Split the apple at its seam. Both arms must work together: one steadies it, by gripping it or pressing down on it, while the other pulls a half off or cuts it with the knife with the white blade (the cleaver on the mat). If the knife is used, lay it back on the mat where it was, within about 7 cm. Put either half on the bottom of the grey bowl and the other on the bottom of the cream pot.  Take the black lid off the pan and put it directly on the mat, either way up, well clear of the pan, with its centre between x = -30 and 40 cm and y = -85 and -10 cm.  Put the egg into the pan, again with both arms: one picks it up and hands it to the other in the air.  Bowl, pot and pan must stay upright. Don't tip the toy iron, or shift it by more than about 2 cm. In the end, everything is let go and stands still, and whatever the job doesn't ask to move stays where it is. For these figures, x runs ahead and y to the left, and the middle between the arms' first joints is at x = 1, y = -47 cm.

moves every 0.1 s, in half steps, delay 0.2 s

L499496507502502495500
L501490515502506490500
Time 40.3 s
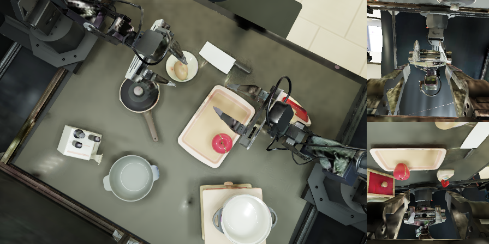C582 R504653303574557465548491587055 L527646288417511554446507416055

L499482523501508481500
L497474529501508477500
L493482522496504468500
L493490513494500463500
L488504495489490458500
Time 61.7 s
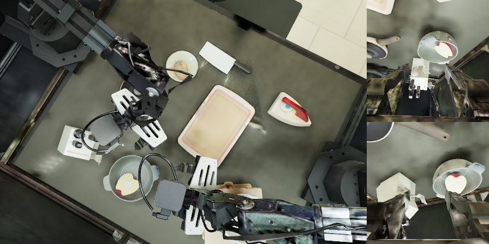C582 R470662268461585465564498423054 L495655242444581517478505403053

R507528619525496480500 L428542598493508504500
R504534609523498483500 L437544595494508506500
R500538602521498484500 L444544591494508506500
R499544578517498489500 L458538570495508507500
R498546556512498493500 L468528551498506508500
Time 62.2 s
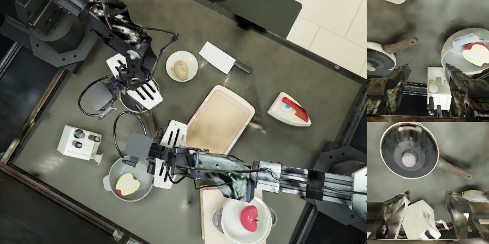C582 R472666292477595478566498425054 L482671261448584516474502403053

R499538532508498498500 L476502527500504509500
R501526518 L481482510500502509500
R499518512 L485470506500500509500
R500514509 L485468506500502509500
R500516509 L487468505500502509500
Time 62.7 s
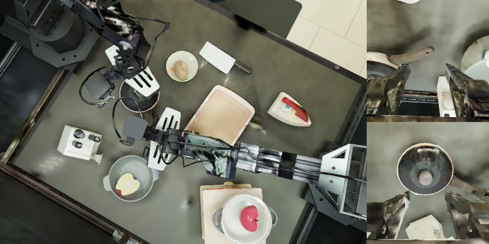C582 R471670298482597481566498425054 L480679267448584516472501404053

R499514507 L488468507499502507500
R499514507 L490472503499500507500
R498512505 L493476504
R499508503 L496482502
R498506501 L498488501
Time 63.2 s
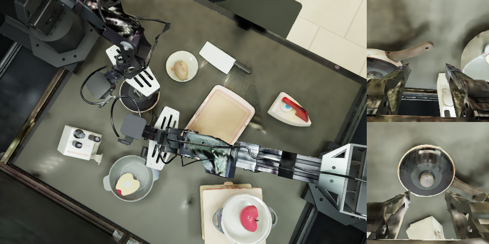C582 R472671299481597482567499425054 L479677268446583516471500404053

L499492498
L500496500
hold
hold
hold
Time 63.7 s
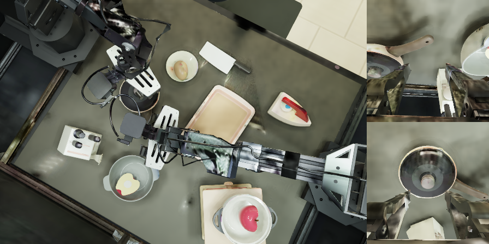C582 R471672299481597483567500426054 L478675268445582516472500404053

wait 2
R502510499 L499512498
R500522500 L501524497
R500530500 L502536499
R499532498 L505548497
R501532497 L508558498499502494500
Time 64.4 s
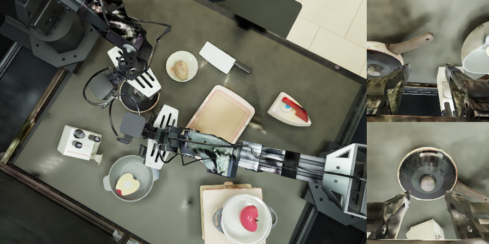C582 R472675299481597483567500426054 L477675268443580516472499404053

R499532498 L509560495499502494500
R499520498 L511548494499500494500
R499508498 L508538494499500494500
L509532491499498494500
L507528492499500494500
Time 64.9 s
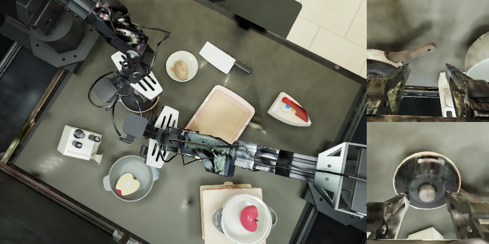C582 R472680299481597483567500426054 L477680269443580517471500404053

L507528492497500495500
L507528492497500495500
L507520492
L504512495
L502506495
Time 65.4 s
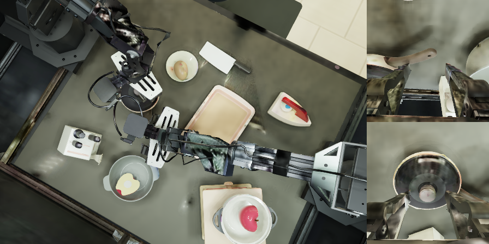C582 R472680299481597483567500426054 L478682269445582517470500404053

L502506495
L500502496
hold
hold
hold
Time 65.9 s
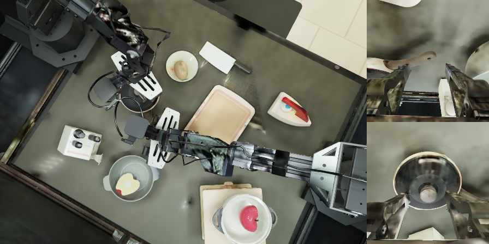C582 R472680299481597483567500426054 L478683268445582517471500404053

R499500498500502500460
R499500498501500502460
R499500498501500502471
R500500500500500500487
R500500500500500500487
R502498499500500500487
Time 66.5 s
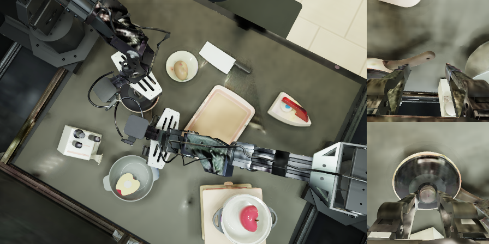C582 R472680299481597483567500426026 L478683268445582516471500404053

R500492500
R500484500
R504476498
R507470496
R507460496
R509450495
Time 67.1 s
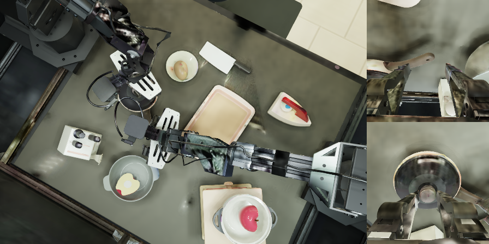C582 R471678299478596484566502425026 L478683268445582516471500404053

R518448513497496495490
R527452529497494495490
R537470553500490496490 L498480501
R544482565500488496490 L500460504
R542494570499486494490 L508446536495518496500
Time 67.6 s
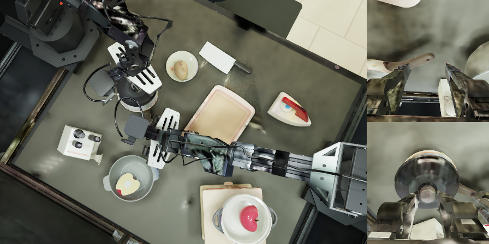C582 R473671303479596483568502427026 L479684268446583516471500404053

R539498572499486494490 L514434572493536495500
R536506585500484496490 L526446608489552492500
R530512598499482498490 L536456631491558491500
R522520617500480500490 L546468636491562491500
R516522627500478500490 L553480633493564490500
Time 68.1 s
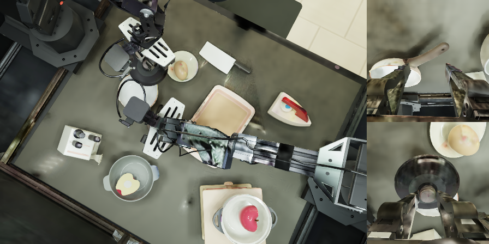C582 R481671320483597481575500434026 L483676280457587523447496415053

R505530629500476500490 L559486627495566491500
R497536626500478500490 L564488624497566490500
R490546596499484503490 L564492615498562492500
R488552567499488503490 L566494610501558493500
R490554532500494500490 L555508586502546495500
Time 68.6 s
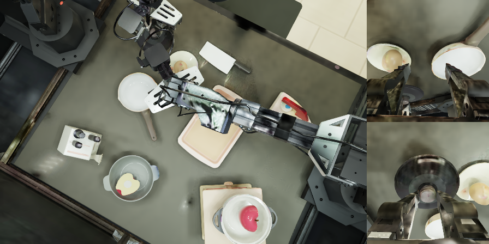C582 R483678346486597478584500446026 L495674304478591534413497451053

R493550513 L546518568503536496500
R494532506 L524510541504520498500
R496516505 L511500524503508501500
R495504503 L504494516
R496502502 L504494516
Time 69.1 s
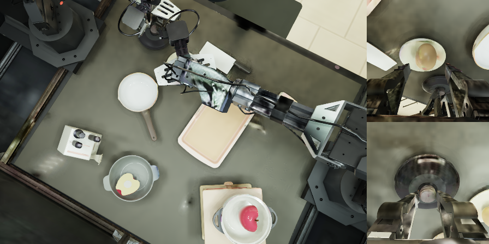C582 R483686349487597478585500448026 L503677315489592538404500472053

R495502503 L506492515
R495502503 L506492515
R497500504 L503492514
L502492508
L500494504
hold
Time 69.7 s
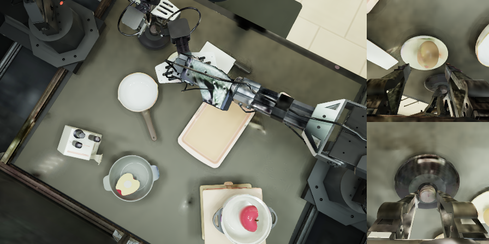C582 R482687350487597478585500448026 L504677317489592538404500473053

hold
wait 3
R502500499500500500529 L501510502
R500500500500500500529 L498522505
R500500500500500500521 L498532505
L501544506
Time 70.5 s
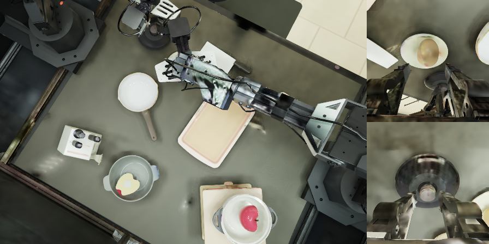C582 R482687350487597478586500448050 L503676317488591539404499473053

R500484500 L503548505
R500470500 L507552505
R503458501 L506550503
R505454502 L508550502
R508468502 L508542498
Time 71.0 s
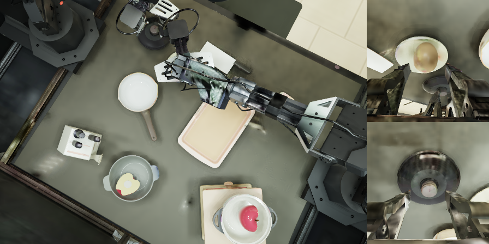C582 R481683349486596477585500448053 L502683319487591540404498473053

R508482502 L510530497
R508492502 L512522496
R509494504 L512518496
R509492504 L512520496
R505494502 L507516496
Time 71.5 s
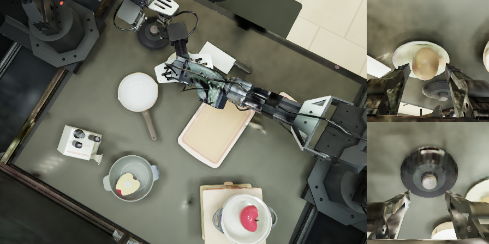C582 R481680349486596477585500448053 L502686319488591540404499473053

R504498503 L504508498
L504506498
hold
hold
hold
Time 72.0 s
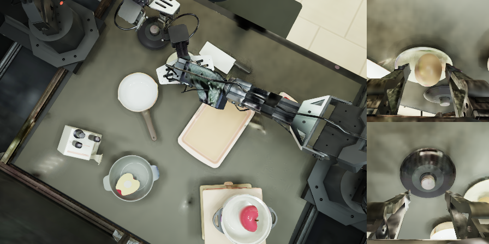C582 R482679349486597478585500448053 L503688319489591539404500473053

L499502498500500500473
L500500500500500500473
L500500500500500500484
L497498499500500500487
L499502498500500500487
L500498500500500500487
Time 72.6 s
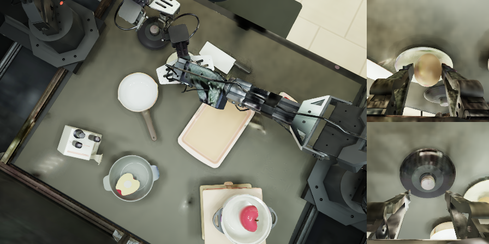C582 R482679350487597478585500448053 L503688319489591539404500473041

L500478500
L500462500
L479438486501496511490
L454420473503490526490
R509492484498496496500 L433416456504484541490
R518484470498494492500 L426426442503480548490
R530470441495488487500 L420432427503480553490
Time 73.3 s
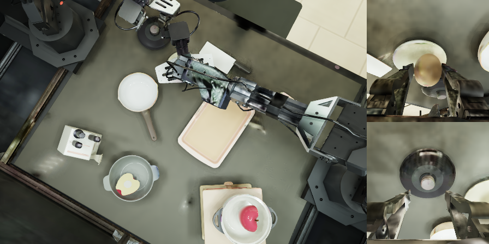C582 R482679349487597477586500449053 L500680316479590538405491471041

R538458418493486483500 L421430420503482557490
R538446398489484479500 L427422414505484561490
R534440391486484478500 L434416415506486562490
R529436385481484478500 L449416421506488562490
R522434384479484482500 L462416425506492562490
